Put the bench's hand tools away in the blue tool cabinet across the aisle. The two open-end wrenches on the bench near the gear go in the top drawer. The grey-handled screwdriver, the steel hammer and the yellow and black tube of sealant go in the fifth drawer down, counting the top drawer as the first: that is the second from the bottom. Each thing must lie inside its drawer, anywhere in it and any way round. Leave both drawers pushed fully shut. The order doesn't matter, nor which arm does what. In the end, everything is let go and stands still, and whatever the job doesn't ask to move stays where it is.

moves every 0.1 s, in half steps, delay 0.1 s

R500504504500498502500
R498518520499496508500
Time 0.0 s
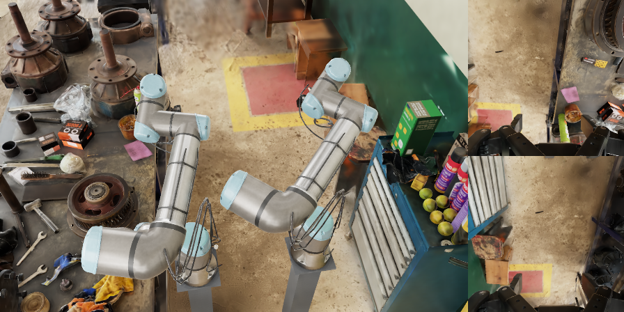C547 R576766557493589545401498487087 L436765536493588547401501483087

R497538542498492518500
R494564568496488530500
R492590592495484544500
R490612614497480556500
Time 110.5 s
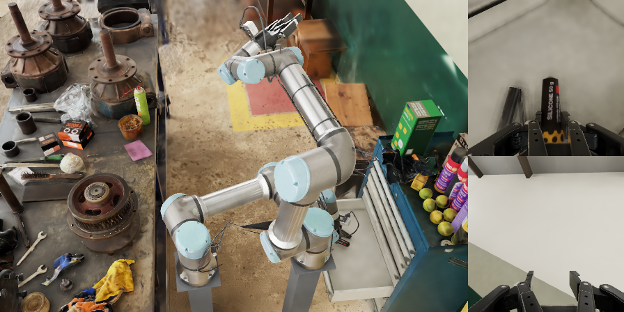C547 R555683581575462554538458418056 L635978542528594481444500417033

L500516500
L500514500
L500514500
L500512500
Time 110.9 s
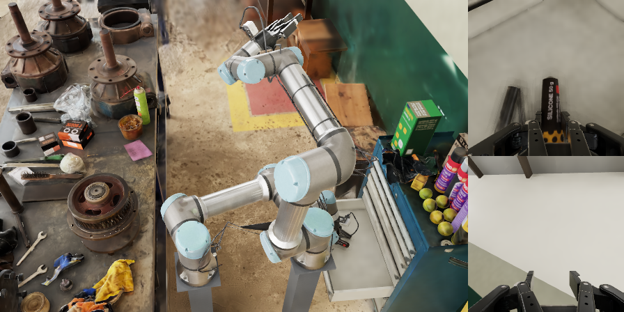C547 R555683581575462554538458418056 L635980542528594481444500417033

L500510500
L498510500
L498510500
L498508500
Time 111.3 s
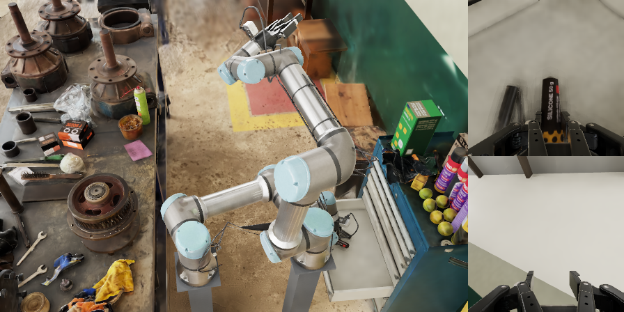C547 R555683581575462554538458418056 L635981541528594481444500417033

L500508500
L500506502
L500506502
L500508500
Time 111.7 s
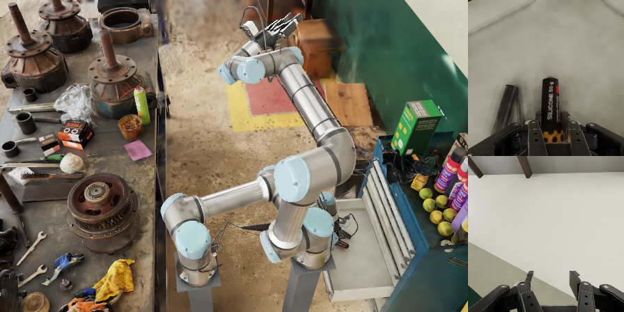C547 R555683581575462554538458418056 L635982541528594481444500417033

L500508500
L500508500
L500508500
L500508500
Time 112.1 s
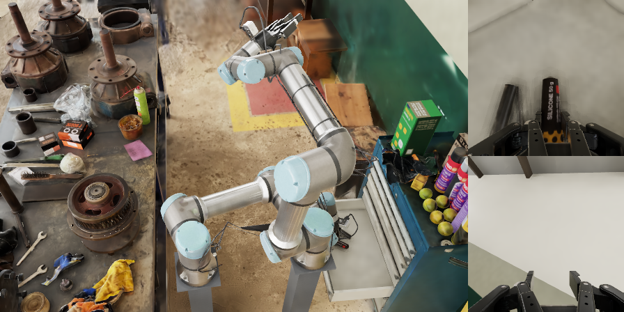C547 R555683581575462554538458418056 L635983541528594481444500417033

L500506500
hold
hold
hold
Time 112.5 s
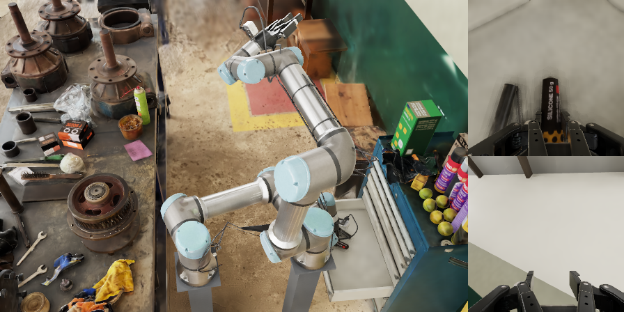C547 R555683581575462554538458418056 L635983541528594481444500417033

hold
hold
L500498500500500500515
L500498500500500500515
L500498500500500500515
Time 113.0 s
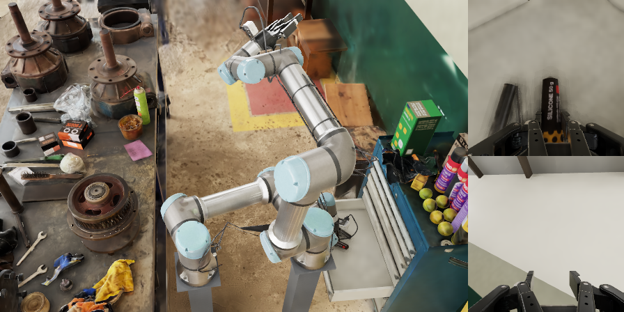C547 R555683581575462554538458418056 L635984541528594481444500417033

L500498500500500500515
L496472503500500500511
L491448505
L482402512
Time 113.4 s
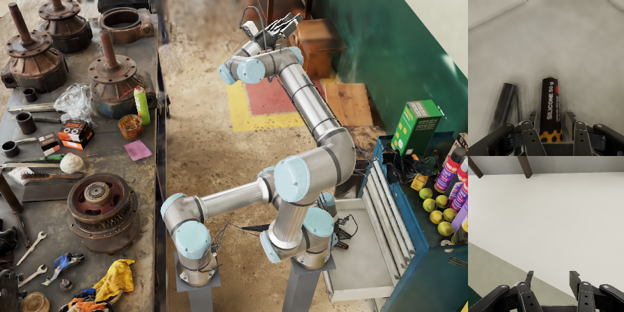C547 R555683581575462554538458418056 L635981541528594481444500417048

L472366517
L441348521500496500500
L414342524500492502500
L425380519500492502500
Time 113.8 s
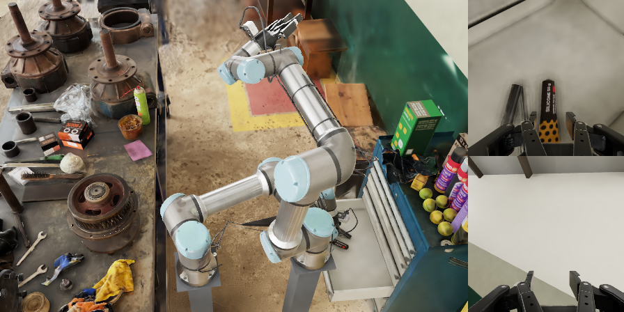C547 R555683581575462554538458418056 L630967543528594481445499417048

L401392518500488502500
L385400520501486504500
L362398521501482504500
L346394523501480506500
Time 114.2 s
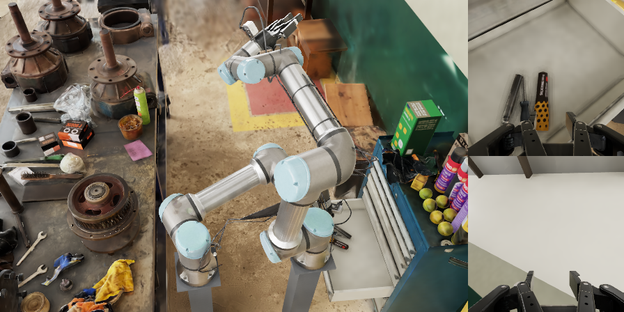C547 R555683581575462554538458418056 L618954545527595482449499414048

L379416519501484504500
L373416518501484504500
L369414520501484504500
L356404522501482506500
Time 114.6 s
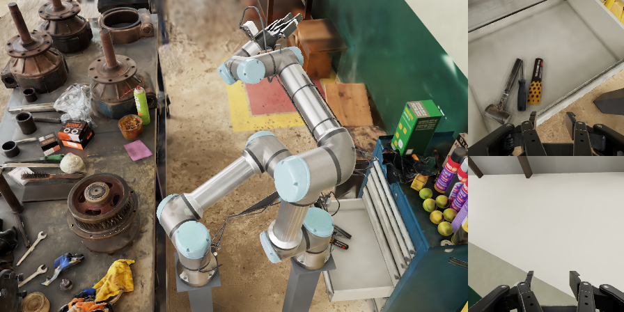C547 R555683581575462554538458418056 L602943548526595485455498411048

L344396523501480506500
L377418519501484504500
L373416518501484504500
L369414518501484504500
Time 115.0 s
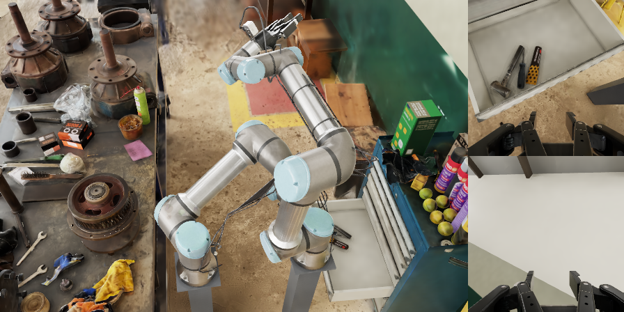C547 R555683581575462554538458418056 L585932550525596487462497407048

L356406520501482506500
L344398523501480506500
L377420519500484504500
L373418518500484504500
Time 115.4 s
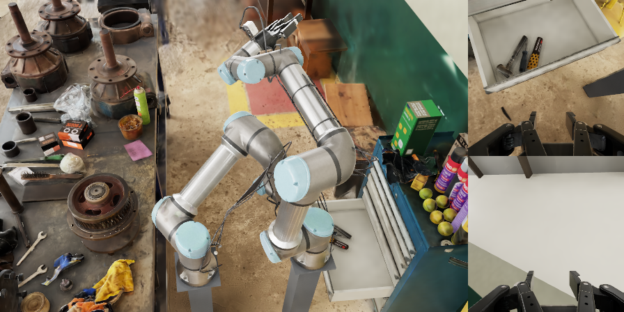C547 R555683581575462554538458418056 L567920553524597489470497405048

L369416518500484504500
L354406520501482506500
L342398522501482506500
L375420517501486506500
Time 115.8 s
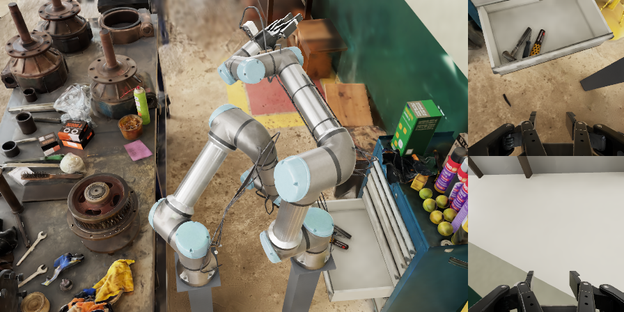C547 R555683581575462554538458418056 L553911555522597491476496403048

L371418516501484504500
L367416518501484504500
L354408520501482506500
L342400522501480506500
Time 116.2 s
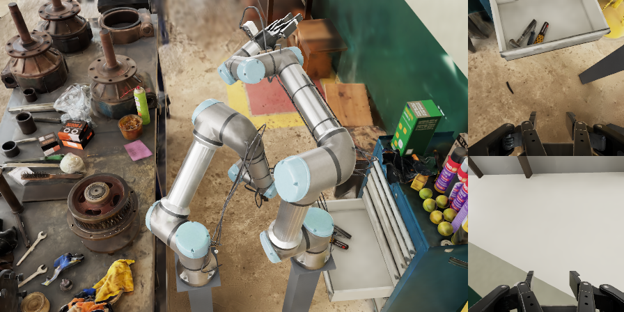C547 R555683581575462554538458418056 L537901557521598493482497402048

L377420517501484506500
L373418516501484504500
L369416516501484504500
L355408518501482506500
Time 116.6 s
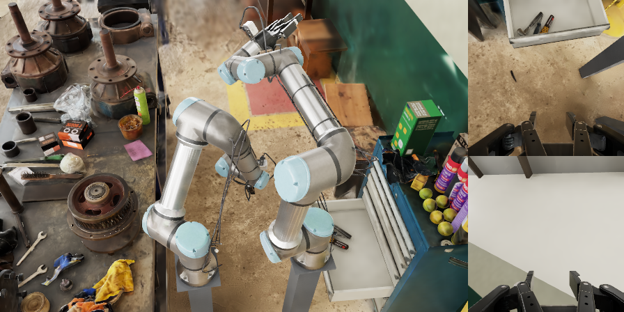C547 R555683581575462554538458418056 L521891559519598495489497401048

L342400520501482506500
L375420517500486504500
L371418516500484504500
L367416518500484504500
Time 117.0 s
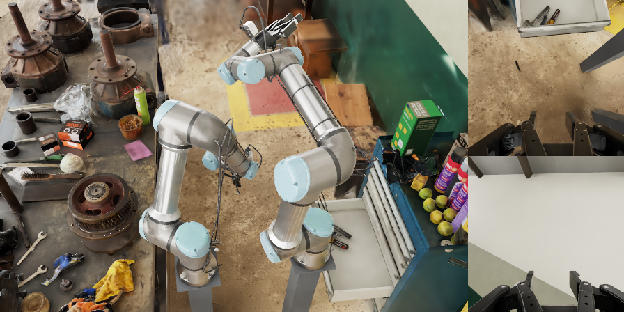C547 R555683581575462554538458418056 L504880561517598496496497400048

L354406520501482506500
L342398520501480506500
L377418519501484506500
L373416518501484506500
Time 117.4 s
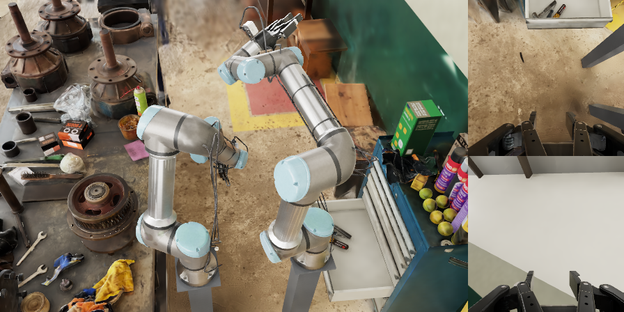C547 R555683581575462554538458418056 L485868564515599497505497400048

L369414518501484506500
L354404520501482506500
L383422518501486504500
L377418519501486504500
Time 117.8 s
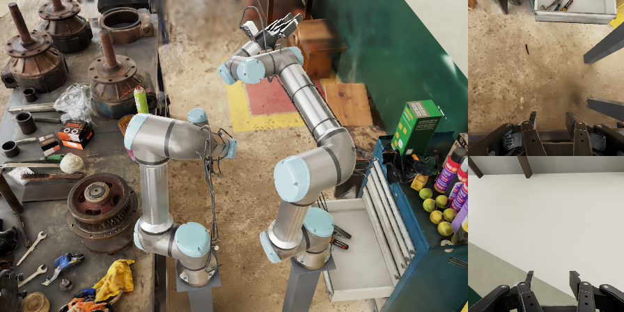C547 R555683581575462554538458418056 L472859565513599498511497401048

L371414518501484504500
L356406520501482504500
L383424518501486504500
L375418519501484504500
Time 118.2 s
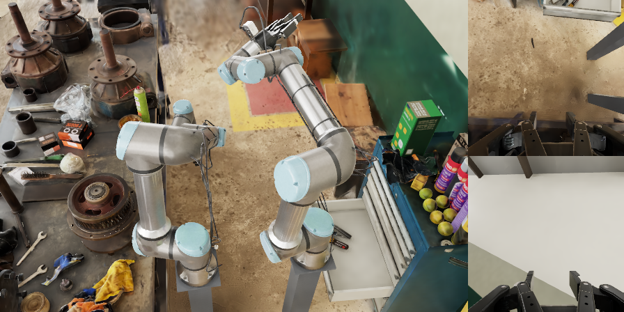C547 R555683581575462554538458418056 L456850568511599500517498402048

L369414518501484506500
L354404520501482506500
L383422516501486504500
L375418517501484504500
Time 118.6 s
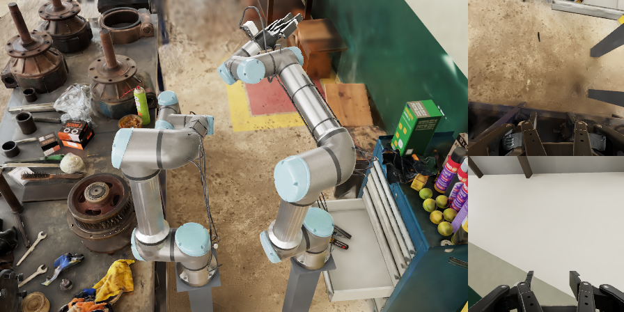C547 R555683581575462554538458418056 L439839570509600501524498403048

L369414518501484504500
L354404520501482506500
L383422518501486504500
L375420517501486506500
